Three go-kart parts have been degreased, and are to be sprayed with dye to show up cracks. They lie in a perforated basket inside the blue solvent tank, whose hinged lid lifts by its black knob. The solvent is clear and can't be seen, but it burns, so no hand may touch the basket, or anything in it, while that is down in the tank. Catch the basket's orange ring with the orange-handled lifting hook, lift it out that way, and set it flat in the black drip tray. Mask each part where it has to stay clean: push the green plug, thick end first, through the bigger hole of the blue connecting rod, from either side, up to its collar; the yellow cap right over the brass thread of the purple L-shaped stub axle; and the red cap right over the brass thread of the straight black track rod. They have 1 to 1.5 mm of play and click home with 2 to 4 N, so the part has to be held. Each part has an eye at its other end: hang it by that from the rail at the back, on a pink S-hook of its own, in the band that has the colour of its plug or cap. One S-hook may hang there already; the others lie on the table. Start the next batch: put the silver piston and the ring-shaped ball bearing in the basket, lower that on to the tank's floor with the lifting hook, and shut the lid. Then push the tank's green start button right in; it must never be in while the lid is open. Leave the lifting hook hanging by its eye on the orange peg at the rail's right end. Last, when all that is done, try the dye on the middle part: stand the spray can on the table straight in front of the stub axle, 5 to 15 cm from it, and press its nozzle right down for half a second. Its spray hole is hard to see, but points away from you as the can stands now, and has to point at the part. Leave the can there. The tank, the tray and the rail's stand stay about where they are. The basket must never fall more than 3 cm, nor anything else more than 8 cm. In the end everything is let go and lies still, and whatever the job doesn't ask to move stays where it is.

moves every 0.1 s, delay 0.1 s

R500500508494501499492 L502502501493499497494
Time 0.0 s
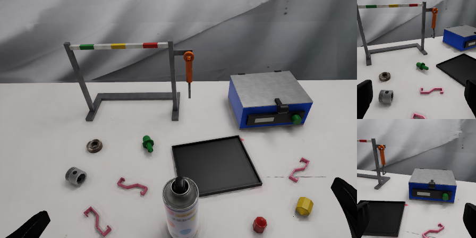C543 R561569298478514597598501522100 L440574293537522590593499462100

R500499515487501498492 L504504501485499494494
R502498525483503497486 L506505502480497492491
R504497530482504497490 L506504503478496490494
R504501535480504497486 L509505503477495491491
R502502538480503497490 L510506502476495491493
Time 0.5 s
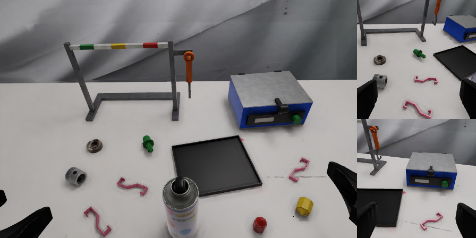C543 R561571307482537591598502519079 L442577294536540584593483468087

R501506541480502497486 L510506503477494492491
R500509543480503497490 L509506504478492492493
R501507530486502498495 L507504503485494494500
R501509530487503498489 L508504503486494496493
R500512534486502497490 L508505503486493497494
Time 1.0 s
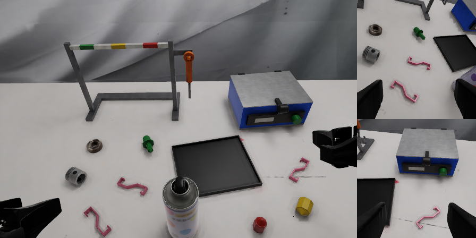C543 R561574320486558580599503515062 L444580295534558574593468482076

R500509532488502498495 L507504503487493498500
R500511534487502498490 L506505504487492498493
R499513536486502497491 L507506505487492499493
R500513537486502497500 L507507505487492499500
R500514538486502497500 L508507504487492499493
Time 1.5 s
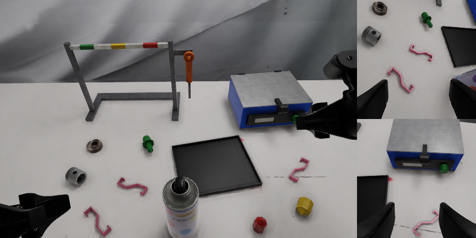C543 R560579336491575566599502512046 L447583297529571564593462500066

R500515539486502497500 L508508504487491499493
R500515538487502497500 L508508504487491500500
R501516538487502497500 L508510504487490501493
R501517539487502498500 L508511504487490501493
R501516535489502498500 L508510504488490501500
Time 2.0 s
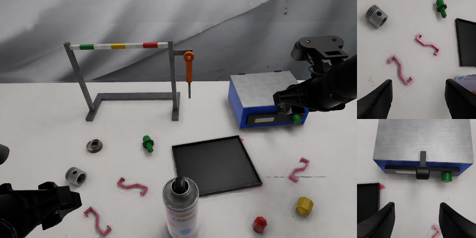C543 R559585350494585552599501510046 L450587298522581554591463517056

R501514530490502498500 L509513504487488502493
R502513526491502498500 L511516504485486503493
R503508517494501498500 L511520504484483504489
R503505508497501499500 L511521504485482506492
R504502503 L511523503486482507492
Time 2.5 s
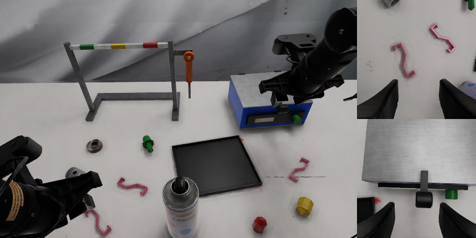C543 R558590361496591542600500509046 L453594299510592539587473541042

R504500502 L510524503487481508495
R504500502 L509524502489482509500
R504500502 L507521501491485508500
R503501501 L504518500493488508500
R503501501 L502512500496491506500
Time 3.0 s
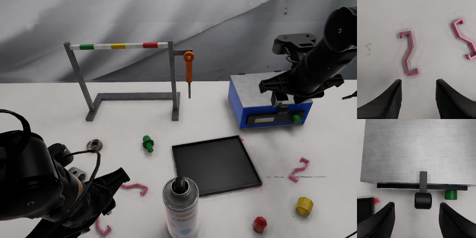C543 R558591361496591541600500508046 L458604300494597524576489564037

L502510499497493505500
L502509499498494505500
L502509499497495505500
L501508500497494505500
L501508500498495505500
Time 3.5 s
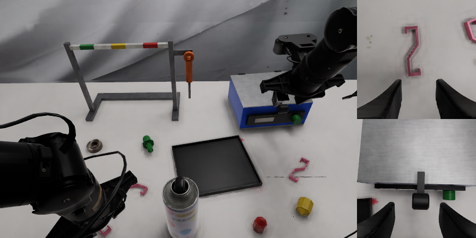C543 R559591362497591541600500508046 L459608300487597519570496572037

L501508499498495505500
L500505499498497504500
L499502499499498503500
hold
hold
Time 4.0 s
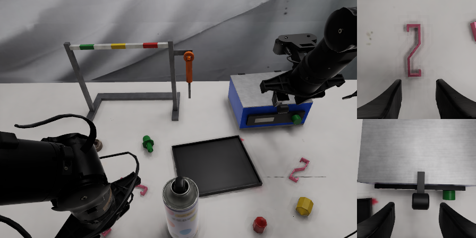C543 R559591362497591541600500508046 L459610300483597516566499575037

hold
R501507501 L496508500
R502512503 L494514501499499503500
R503513503500501500500 L494514502
R502514504 L495514502
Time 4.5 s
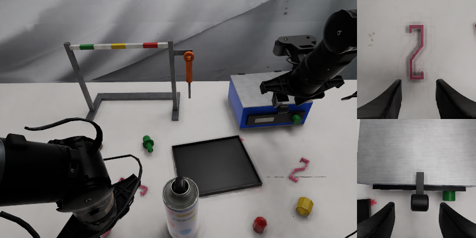C543 R559593362497591541600500508046 L458613300480597515566502575037

R501514503 L495514502
R501513503 L496513502
R501510502 L496510501
R501509502 L497509501
R500509503 L497510501
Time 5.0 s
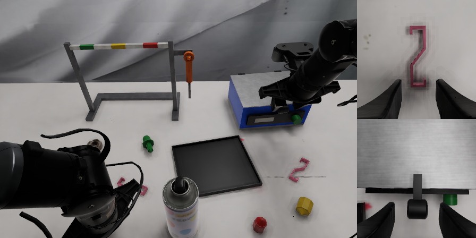C543 R560596364497591541600500507046 L457616300480597515566502575037

R500510503 L496511502
R500509503 L496511502
R500506502 L497507501
R500504501 L498505500
R499502500 L498503500
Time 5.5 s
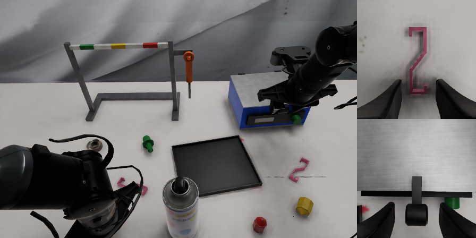C543 R560599365497591540600500507046 L457619301480597515566502575037

R499502500 L498503499
R500502500501500500465 L498503499500500500472
R499502500501500500465 L498503499500500500472
R499502500501500500480 L498502500500500500485
R500502499500500500490 L499502500500500500492
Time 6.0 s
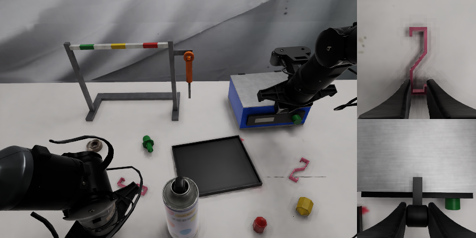C543 R560599365497591541600500507022 L457619301480597515566502575017

R500501499500500500490 L499501499500500500492
R500501500500500500490 L498501499500500500492
L498501499
L498501499
L498501499
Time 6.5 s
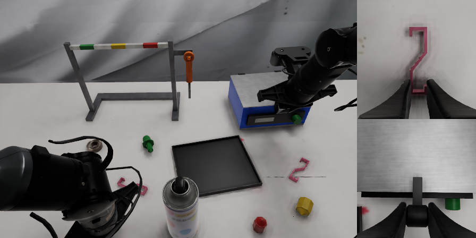C543 R560599365497591541600500507022 L457619301480597516566501575017

L498501499
L498501499
L498501499
L498501499
L498501499
L498501499
L498501499
L498501499
L498501499
L498501499
R499490501503500500490 L498492499
R498480501506499500490 L498483499
R497469504509500500490 L499476499
R498458507511500500490 L500470499
R498449511513500501490 L502476500
R498445515515500501490 L504484502
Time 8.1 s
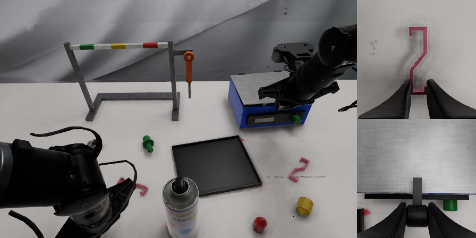C543 R560595365497589546600499507022 L455614300479597515565502576017

R498443520516500501490 L504490502
R497441524517500501490 L504492502
R497438529518500501490 L504492502
R496437535520500502490 L504492502
R496436540522500502490 L504493502
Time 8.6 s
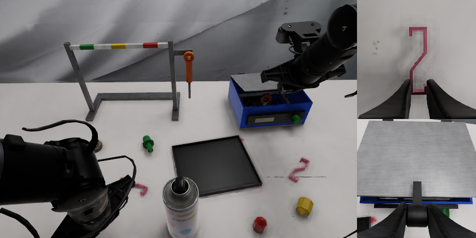C543 R559583369497584553600499506022 L456612300480597515565502576017

R496437545523499502490 L502496501
R496441548523499502490 L501498500
R497449548521499502490
R497461545518500502490
R497470541515500501490
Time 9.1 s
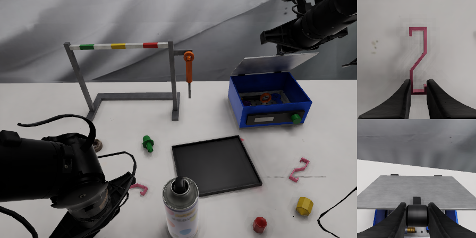C543 R558565383496571570600499506022 L456611301480597515565501576017

R497476539514500501490
R497480538513500501490
R497484538512500501490
R497487538511500501490
R497491535510500501490
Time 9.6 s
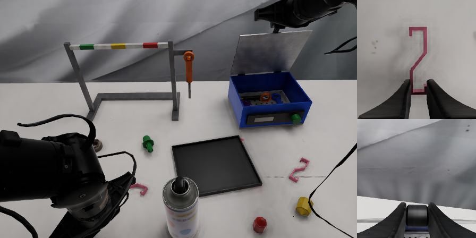C543 R557557399495556582600499506022 L456611301480597515565501576017

R497493533509500501490
R498496521506500501490
R498498517505500501490
R498498517505500501490
R499498513504500500490
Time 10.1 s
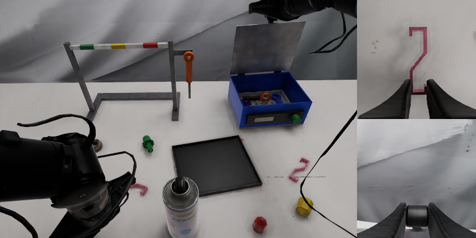C543 R557555410495547588600499506022 L456611301480597515565501576017

R499499512504500500490
R499500512503500501490
R499500512503500501490
R499500508
R499500507502500500490
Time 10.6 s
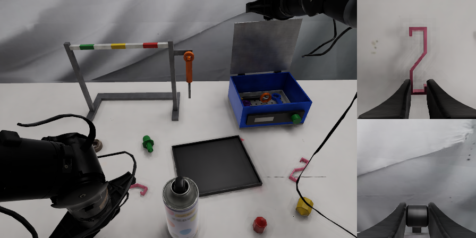C543 R556555415495542591600499506022 L456611301480597515565501576017

R499500508503500500490
R499500509503500501490
R499500509503500501490
R499500507
R499500504
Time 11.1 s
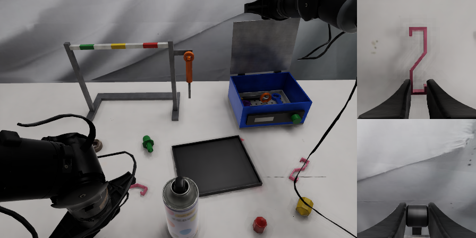C543 R556556418495538592600499506022 L456611301480597515565501576017

R499499502
R499499501500500500521
R500499500500500500521
R500498500500500500514
R500493499
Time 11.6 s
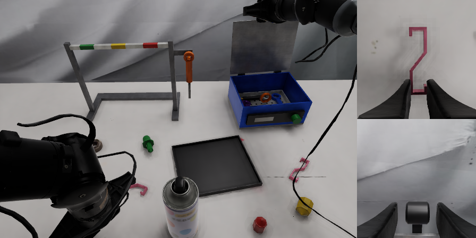C543 R556558419495538592600499506042 L456611301480597515565501576017

R500492499
R500492499
R499493499
R499493499
R500495499
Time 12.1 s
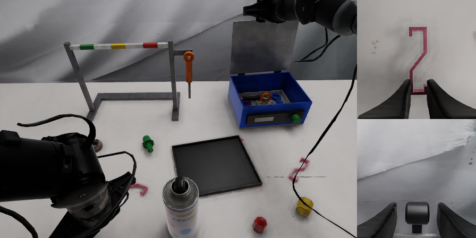C543 R556558419495538592600499506042 L456611301480597515565501576018

R500495499
R500497500
hold
hold
hold
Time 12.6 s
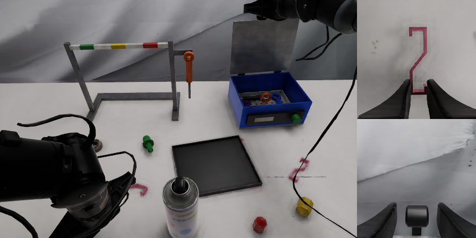C543 R556556419495537593600499506042 L456611301480597515565501576018

hold
L494494503498497494490
L488487505496494489490
L487482509495491483490
L488481509494490481490
L492480512494490480490
L496479514494491479490
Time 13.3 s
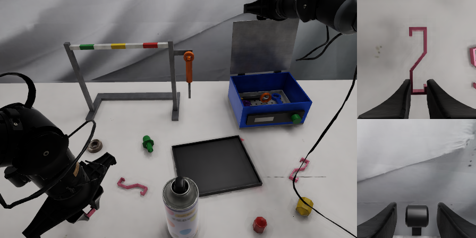C543 R556556419495537593600499506042 L452605304497600509555494583018

R499497490 L501477517494491479490
R498493480 L504477518494491479490
R493494469501497502500 L507477518495491480490
R486495463503495503500 L508479518494491481490
R485497469503495502500 L508486513495493485490
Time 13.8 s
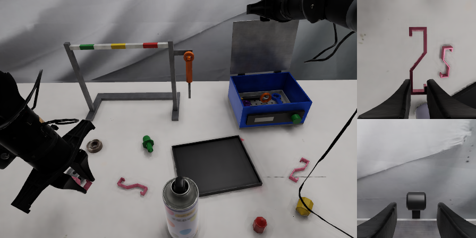C543 R556555412494538592600500507042 L452595312525597504539486591018

R481501470503494503500 L509489512495494487490
R479505468503492504500 L510490513495494488490
R476507463503494504500 L511489515495494487490
R482504475503495503500 L508493511496496491490
R491500488502495503500 L504498505497498495490
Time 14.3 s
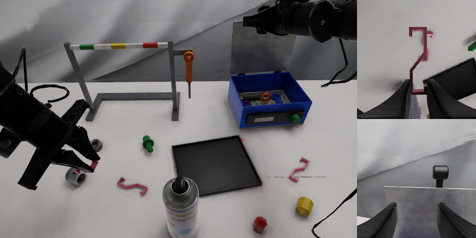C543 R548557397485535592599504515042 L456589318543590503527484595018

R496499495501496502500 L502501502498499497490
R490502484502494503500 L506496508497497494490
R482505472503492504500 L511491514496495490490
R477506464503491506500 L515487518495494487490
R483503474503494504500 L511492513496495490490
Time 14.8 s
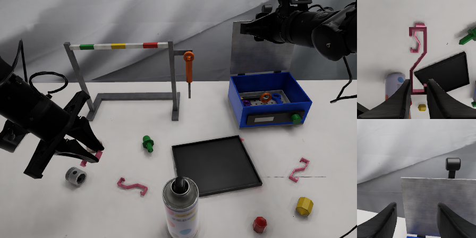C543 R545557391479532592598507520042 L458586321549587503522485596018

R481503474503494505496 L513492514496495490490
R478505471504494505500 L515490516496494488490
R474507465504493506500 L519487520495493486490
R481505474503495504500 L514491515496495490490
R481504474503496504500 L516490515495495490490
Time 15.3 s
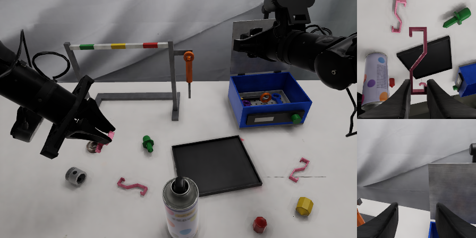C543 R537559379469527591595513528039 L464581328562578504513485598018

R478505471504497505500 L519489517495494488490
R473507466504496506500 L524487521494493486490
R481506476503497504500 L518491516495494489490
R481506477503498504495 L519490517495494489490
R477506474504499504495 L523489519494494488490
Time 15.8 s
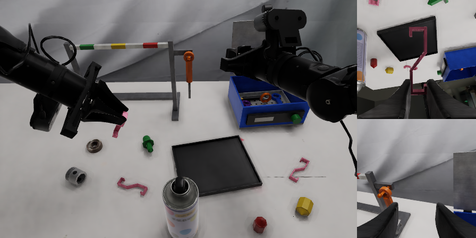C543 R528561368463522590593518534038 L471576336572569506503488599018

R473509469504500505500 L528486523494493486490
R481507477503500503500 L522490516495495490490
R481507480503502503500 L524490517495495489490
R476508480504503502500 L527488521495494488490
R470512477504504502500 L532486526495493486490
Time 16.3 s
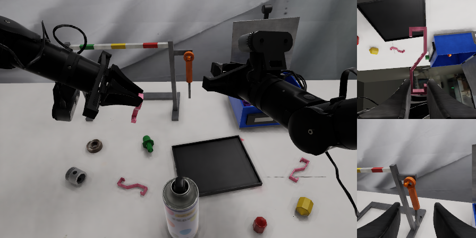C543 R516563357461515591591522535034 L480571345582557509494493600018

R480513484503503501500 L524490519496494490490
R481516491502506498500 L523491520496494491490
R480516496502507496500 L523492521496494491490
R478515498502508495500 L524492522496494491490
R481512499502507496500 L522493519496494492490
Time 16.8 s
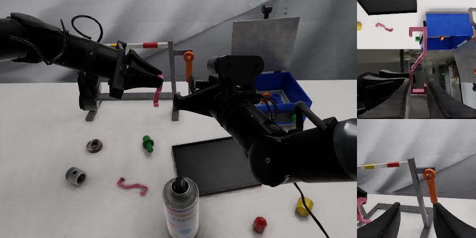C543 R506567352467512594593520530034 L490566352588546512487498599018

R485509499502506497500 L518495516497495493490
R489508502502505496500 L515496514497496494490
R492507503502505496500 L513497512497496495490
R494507504501504496500 L511498510497497496490
R494506504501504497500 L510499509498497497490
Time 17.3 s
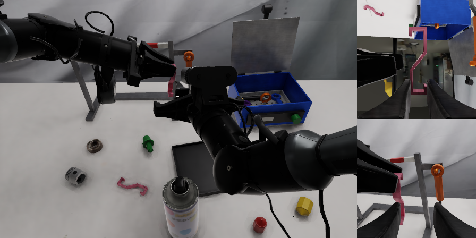C543 R501569353473512596595517525034 L495564357590540515483502599018

R494506504501503497500 L510499509498497497490
R494506503501503496500 L510499509498497497490
R495506503501503496500 L509499509498497497490
R497506502501502497500 L507500506498497497490
R499505501 L505502505498498498490
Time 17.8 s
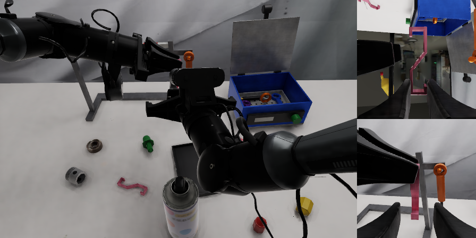C543 R498571355477511597597513521034 L498563359591537516481503598018

R500504500 L503502503
R500503500 L503503503
R500503500 L503502503
R500503500 L503502503
R500502499 L502502502
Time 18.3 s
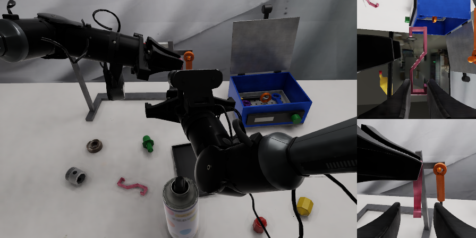C543 R498571355478511597597512521034 L499563360592537516481504598018

L501501501
hold
hold
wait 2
R501502508500501499500
R501503514500502498500
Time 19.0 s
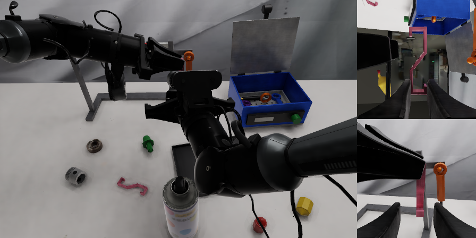C543 R498572355478511597597512521034 L499563360592536517480504598018

R501502514
R502502515
R501502514
R499502513499501500500
R498501509
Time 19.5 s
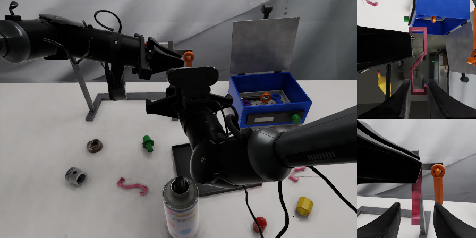C543 R498572359481511598598510518034 L499563360592536517480504598018

R497501508
R499502509
R499502511
R499501509
R499501506
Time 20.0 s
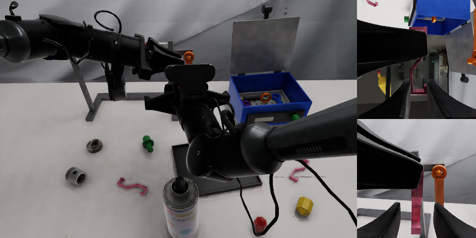C543 R497573362481511598598510518034 L499563360592536517480505598018

R498500504
R499500503
R499500502
R499500502500499500466
R499499502500499500466
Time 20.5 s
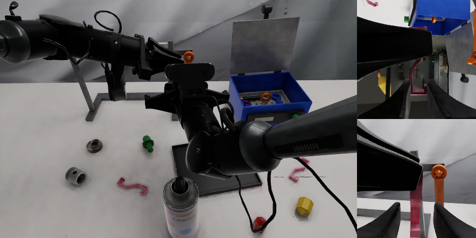C543 R497573363481511598598510517027 L499563360592536517480505598018

R499499501500499500482
R500500501500500500492
R500499501500500500492
R500500501500500500492
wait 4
L501500500500500500517
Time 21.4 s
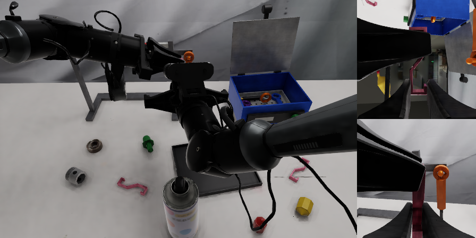C543 R497573364480511597598510519009 L499563360592536517480505598018

L501500499500500500517
L501500500500500500512
L500500500
R499499498
R499499498
R499499498
hold
L489496499
L478492497
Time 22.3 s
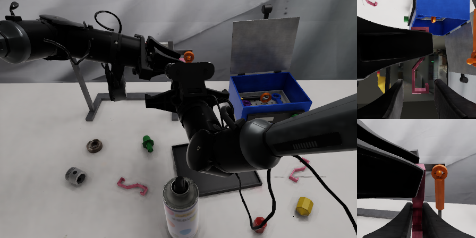C543 R497573364481511597598510518009 L499563360592536517480505598033

L473482490502499500500
L469472486505497500500
L476474487505498500500
R496499505501501499492 L480472484506498500500
R491499510501503499492 L482470482506497500500
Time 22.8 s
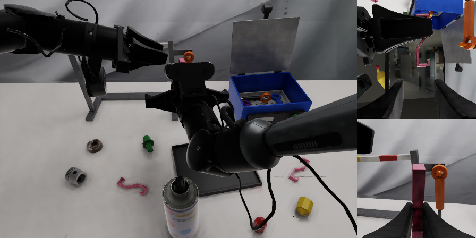C543 R497573364481511597598510518009 L490555356591535521477502597033

R487498514501504499492 L480467479507497500500
R490500511500503499492 L485475485506498500500
R487502518500505498492 L484475486506497500500
R482502526500508498492 L483473484507497500500
R478503531500509497492 L481468481507496500500
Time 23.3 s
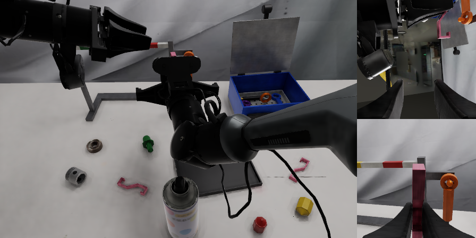C543 R492572370485509599599507514009 L484544349591532527473495596033

R478504531500509497492 L483472484507497500500
R480504528500508497492 L487479488505498500500
R483504523499507498492 L490487491503498501500
R486504519499506498492 L492492493
R489504515499505499492 L493493494
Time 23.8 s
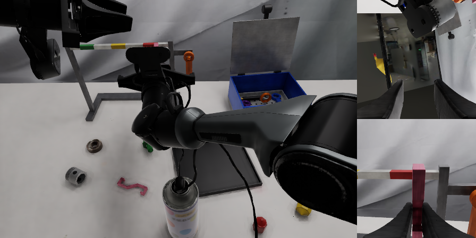C543 R483572382498507600600502502009 L479533344590529533469487594033

R493504509499503499492 L495496497
R495503507 L496498498
R495502507499502500492 L497499499
R494501508500503500492 L497499499
R494502508 L497499499
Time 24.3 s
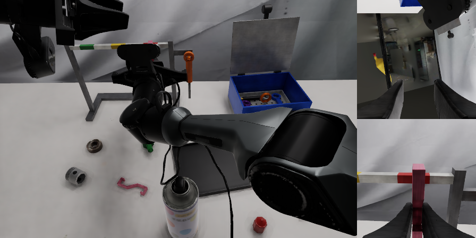C543 R481572386501507600600500499009 L479532343589529534469487594033

R494503507 L497499499
R494503507499502500492 L497499500
R495502506
R497502503
R498502501
